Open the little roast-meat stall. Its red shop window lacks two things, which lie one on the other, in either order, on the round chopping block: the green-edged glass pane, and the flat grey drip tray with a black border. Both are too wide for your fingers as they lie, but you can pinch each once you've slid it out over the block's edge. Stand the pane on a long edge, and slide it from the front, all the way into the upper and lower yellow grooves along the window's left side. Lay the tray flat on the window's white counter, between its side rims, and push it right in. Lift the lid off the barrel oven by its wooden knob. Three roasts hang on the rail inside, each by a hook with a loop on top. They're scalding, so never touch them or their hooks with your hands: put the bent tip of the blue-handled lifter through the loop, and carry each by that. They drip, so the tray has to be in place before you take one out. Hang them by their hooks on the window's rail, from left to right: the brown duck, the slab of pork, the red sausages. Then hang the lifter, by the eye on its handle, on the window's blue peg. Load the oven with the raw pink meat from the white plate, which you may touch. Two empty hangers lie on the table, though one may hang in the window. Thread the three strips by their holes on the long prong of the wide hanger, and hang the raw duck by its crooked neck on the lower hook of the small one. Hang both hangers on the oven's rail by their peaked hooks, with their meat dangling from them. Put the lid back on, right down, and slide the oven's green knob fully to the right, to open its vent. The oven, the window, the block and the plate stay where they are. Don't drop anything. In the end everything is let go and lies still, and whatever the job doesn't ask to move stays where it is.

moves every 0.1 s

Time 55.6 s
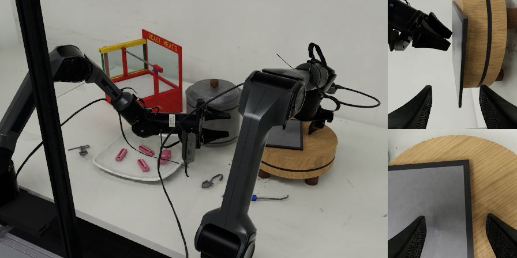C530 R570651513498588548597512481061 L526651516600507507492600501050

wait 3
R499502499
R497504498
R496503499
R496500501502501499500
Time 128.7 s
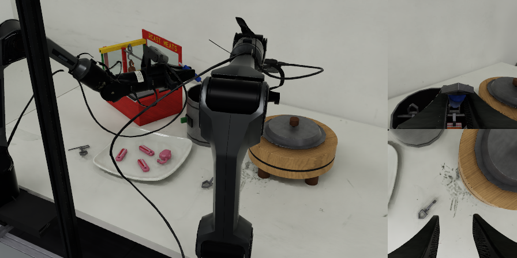C530 R532629487505591542599500487033 L501618536591500541541499409015

L496449499500503499490
L497445500501503499490
L496445500
L495446500501502500490
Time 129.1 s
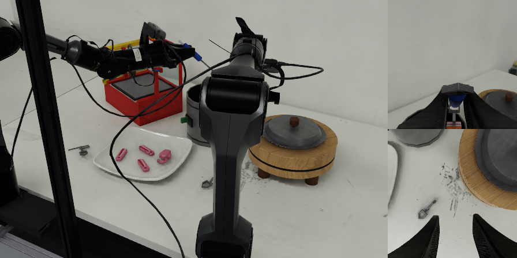C530 R532629487505591542599500487033 L501602536593499537537499407015

L483447508500498501490
L471449516500494501490
L460450523501490500490
L454451527501488498490
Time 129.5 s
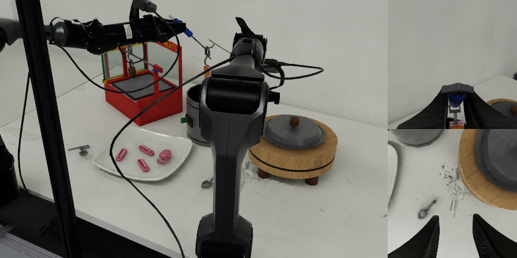C530 R532629487505591542599500487033 L493587541591499542542500409015

L455459527501489498490
L458466525502490498490
L462472522502491498490
L461479522502491498490
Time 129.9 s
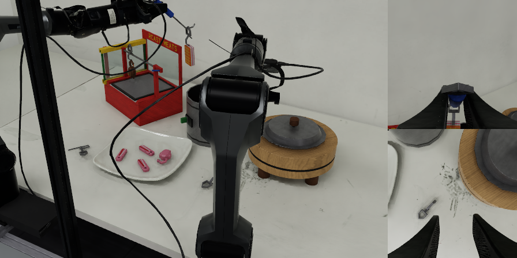C530 R532629487505591542599500487033 L481578550586497551551500414015

L459482523501490498490
L459485522501491498490
L460491520501493499490
L460496520501494500490
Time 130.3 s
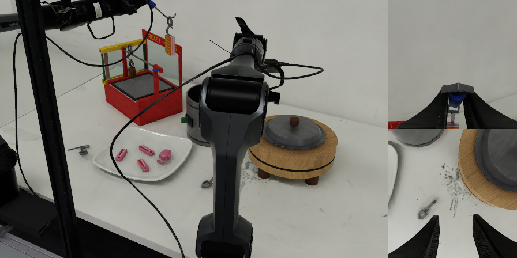C530 R532629487505591542599500487033 L469575559581496559559500419015

L460500520501494501490
L461505519500495501490
L462509517500496501490
L462512517500497502490
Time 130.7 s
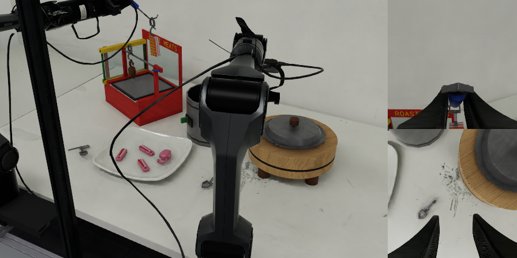C530 R532629487505591542599500487033 L456578566578498563563501422015

L465516516499499502490
L467520515498500503490
L471525515497501503490
L473532516496502503490
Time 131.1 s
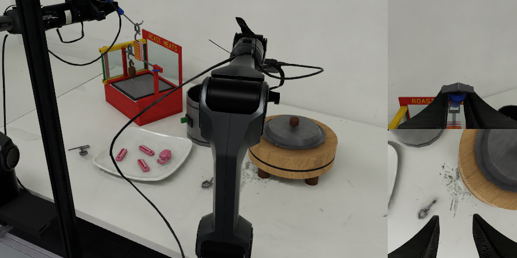C530 R532629487505591542599500487033 L445584571578501562562502422015

L475535517496502503490
L475536516496502503490
L483524511498501502490
L486522511499501502490
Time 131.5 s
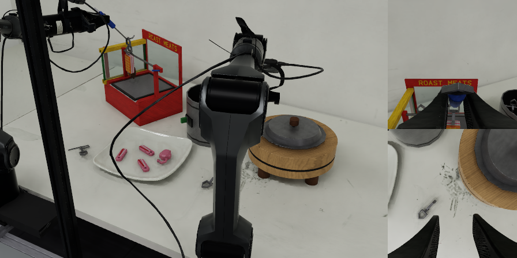C530 R532629487505591542599500487033 L439595576580506560560500420015

L489520511
L489521512499501501490
L490519511
L496512511
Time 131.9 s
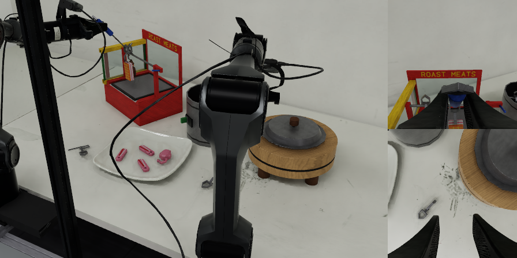C530 R532629487505591542599500487033 L436601579581508558558499419015

L501507510
L504503509
L505498510
L506496509
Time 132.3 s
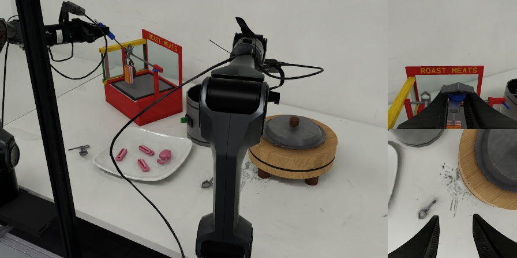C530 R532629487505591542599500487033 L437604581582509557557499418015

L505497510
L504498511501497499490
L502498510501497500490
L500497508501497500490
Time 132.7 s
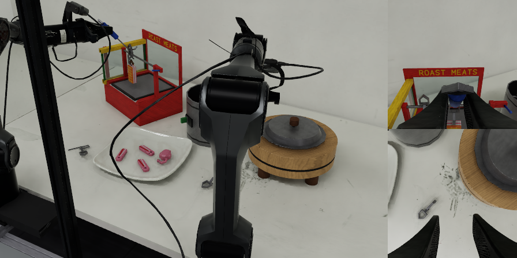C530 R532629487505591542599500487033 L439605582582509557557499418015

L499497506501497500490
L499497505501497499490
L499497505501497499490
L498497505
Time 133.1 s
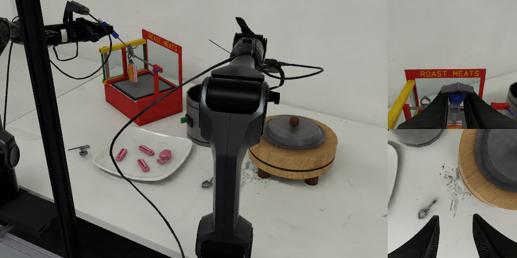C530 R532629487505591542599500487033 L439604583581508558558499419015

L499498503
L499499502
hold
hold
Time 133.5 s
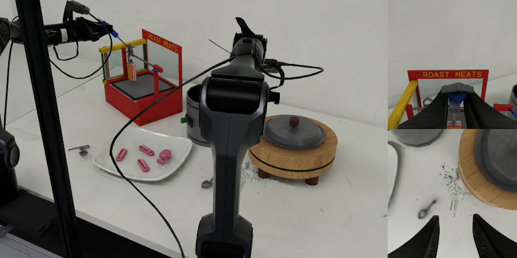C530 R532629487505591542599500487033 L439604584580508559559500419015

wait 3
L506500505
L513500511
L517501515
L517503516
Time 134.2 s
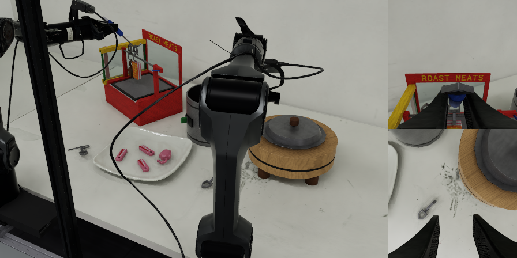C530 R532629487505591542599500487033 L443604588581508559559500419015

L510508510
L504513504
L499515500
L496516498499499500490
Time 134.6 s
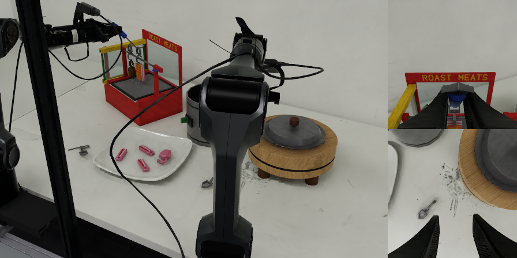C530 R532629487505591542599500487033 L445607590580508560560500420015

L493513493
L490510489
L487508486
L484504484
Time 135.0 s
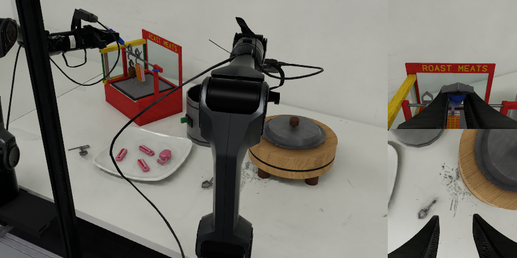C530 R532629487505591542599500487033 L443611588580509560560499420015

L485501479501502499490
L486500474
L502495469501504499490
L518490467502505499490
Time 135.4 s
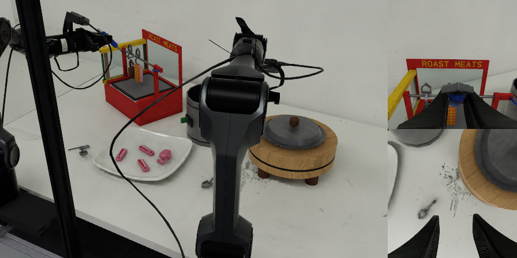C530 R532629487505591542599500487033 L438611583580508560560498420015

L529487466502506499490
L536489467502506499490
L536493470501504499490
L536496473501504499490
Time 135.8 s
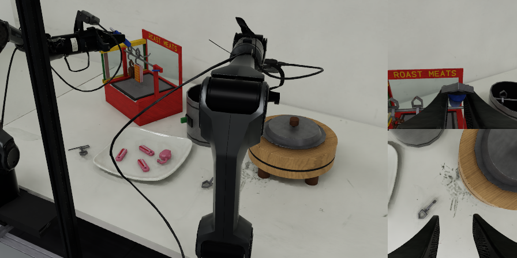C530 R532629487505591542599500487033 L451607571584505554554499416015

L523498481
L523499482500502499490
L528501480500503499490
L535502477500504499490
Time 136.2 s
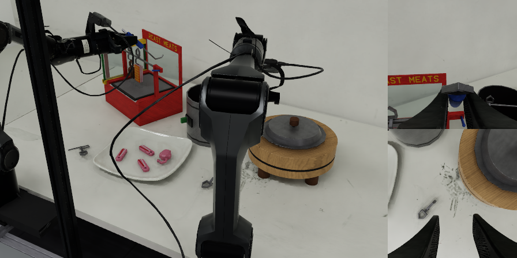C530 R532629487505591542599500487033 L459607567586504551551499414015

L524502482501503499490
L525504484500502499490
L529507483500503499490
L533509482500503500490
